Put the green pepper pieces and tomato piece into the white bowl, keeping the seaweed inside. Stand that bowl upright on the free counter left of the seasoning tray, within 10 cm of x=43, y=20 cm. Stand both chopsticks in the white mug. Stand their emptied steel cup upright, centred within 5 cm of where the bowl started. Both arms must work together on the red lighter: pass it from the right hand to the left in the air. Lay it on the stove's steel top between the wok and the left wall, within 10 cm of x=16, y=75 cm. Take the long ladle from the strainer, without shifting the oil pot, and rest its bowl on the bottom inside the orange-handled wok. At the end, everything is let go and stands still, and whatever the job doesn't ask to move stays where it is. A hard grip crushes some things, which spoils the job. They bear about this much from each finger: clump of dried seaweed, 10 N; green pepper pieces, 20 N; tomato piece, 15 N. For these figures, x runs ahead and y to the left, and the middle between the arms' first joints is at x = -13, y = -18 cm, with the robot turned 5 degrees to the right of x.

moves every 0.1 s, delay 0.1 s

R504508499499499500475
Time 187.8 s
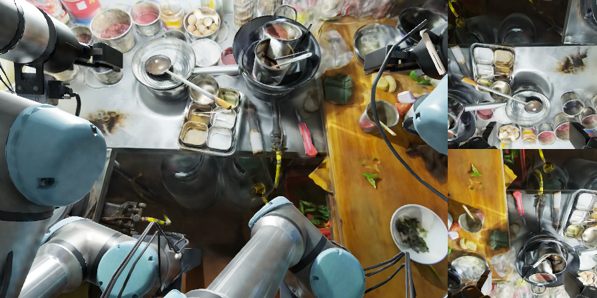C568 R578594331504588548400502505087 L437597336501589546400499504087

R508517498498497499475
R520539494496494499475
R530558492493490498490
R540577489491487498486
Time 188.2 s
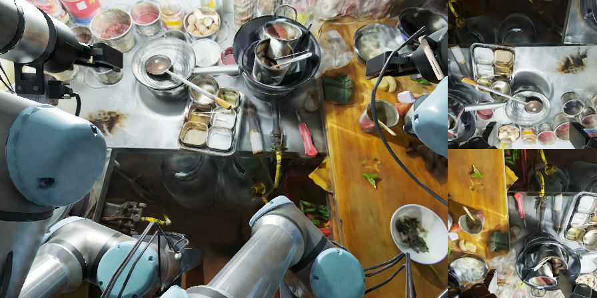C568 R580598331503589546400502502070 L437597336501589546400499504087

R546590487490485497500
R550598486489483497500
R552603485488483497500
R552605484488482497500
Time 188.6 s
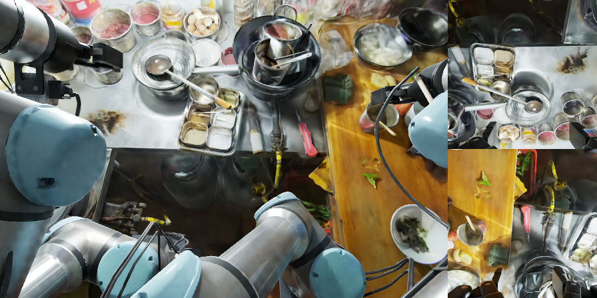C568 R592621328500592538401505488062 L437597336501589546400499504087

R552606483487482497500
R552606483487482496500
R553606483487482496500
R553606483487482496500
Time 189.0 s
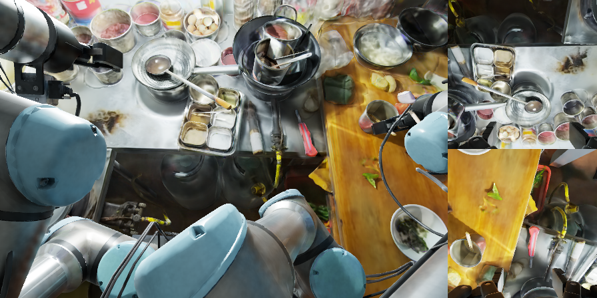C568 R604643325498596529403505475062 L437597336501589546400499504087

R553606483487482497500
R553606483488482497500
R552606483488482497500
R552606483488482497500
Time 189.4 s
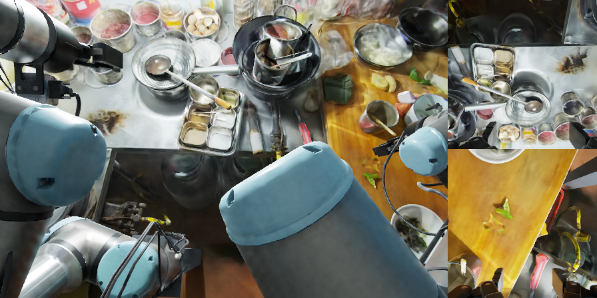C568 R617669321497598518408505460062 L437597336501589546400499504087

R552606483488482497500
R551603484488482497500
R549601484488483497500
R541584487490486497500
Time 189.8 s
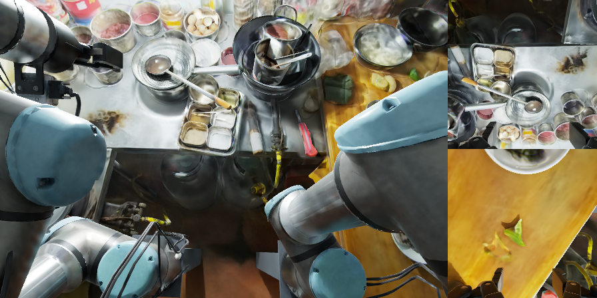C568 R629694317498600508415503447062 L437597336501589546400499504087

R534567490492489497500
R523545493495492498500
R514527496497495499500
R508515498498497500500
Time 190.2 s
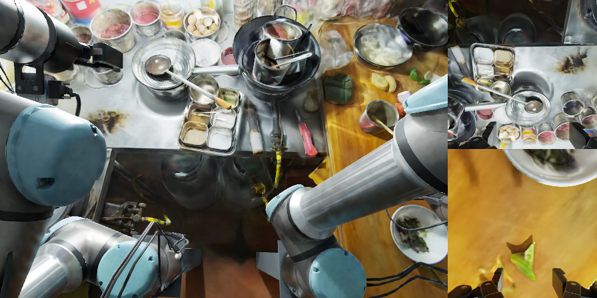C568 R638711314500600501421500438062 L437597336501589546400499504087

R504507499
R503503499
R502501500
hold
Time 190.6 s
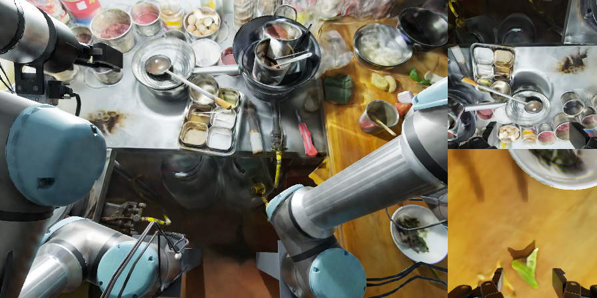C568 R639714314499600500423499437062 L437597336501589546400499504087

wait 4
R500511501
R500522503500501499500
R500534504
R499541503
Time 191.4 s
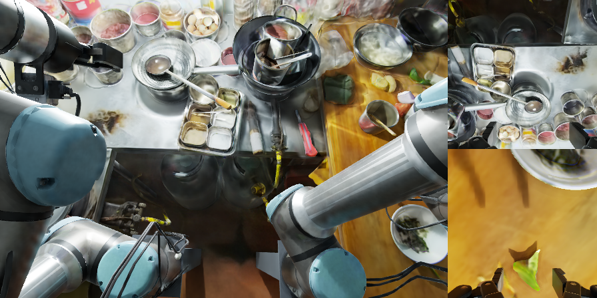C568 R640717314500600500422500437062 L437597336501589546400499504087

R498539502
R498533501
R498523500
R498514500
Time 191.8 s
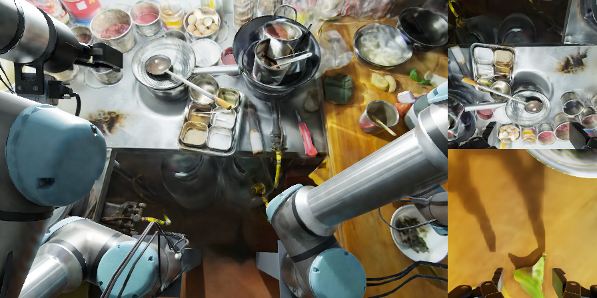C568 R640725315500600500422500437062 L437597336501589546400499504087

R498508500
R498504500
R498502500
R498501500
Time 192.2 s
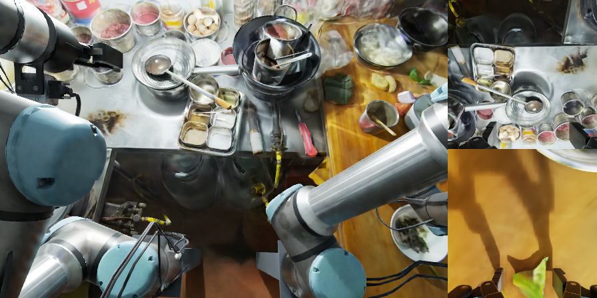C568 R640727315500600500422500437062 L437597336501589546400499504087

hold
hold
hold
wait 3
R501500500500500500479
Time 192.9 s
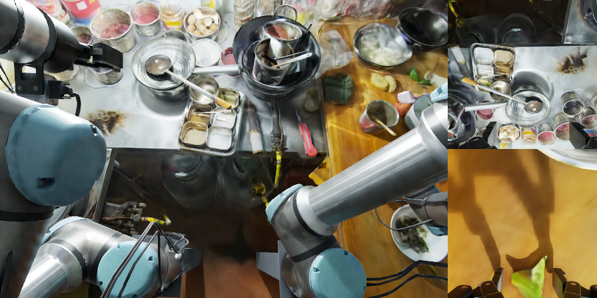C568 R639727315500600499422500437062 L437597336501589546400499504087

R501500500500500500479
R501500500500500500479
hold
R501500500500500500490
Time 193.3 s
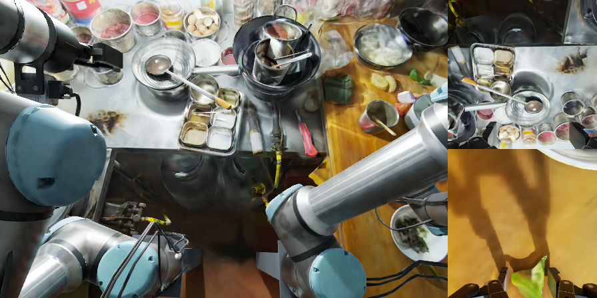C568 R639727315500600499422500437042 L437597336501589546400499504087

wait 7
R500488500
R500475500
R501448498501498500500
R503425495501496500500
